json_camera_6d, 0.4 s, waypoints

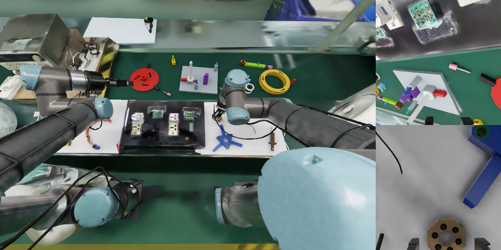R 177 -53 794, 0 38 93, -71 65 -27, 58. L -271 -192 648, 66 -16 73, -75 -23 62, 30. Camera 753, 0 -38 -93
{"right": {"position": [0.177, -0.053, 0.794], "rotation": [0.707, 0.656, -0.264, -0.707, 0.654, -0.270], "gripper": 0.058}, "left": {"position": [-0.271, -0.192, 0.648], "rotation": [-0.063, 0.960, 0.272, -0.747, -0.226, 0.625], "gripper": 0.030}}

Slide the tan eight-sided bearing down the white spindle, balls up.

{"right": {"position": [0.178, -0.042, 0.815], "rotation": [0.707, 0.655, -0.265, -0.707, 0.653, -0.271], "gripper": 0.058}, "left": {"position": [-0.271, -0.192, 0.648], "rotation": [-0.064, 0.960, 0.272, -0.747, -0.226, 0.625], "gripper": 0.031}}
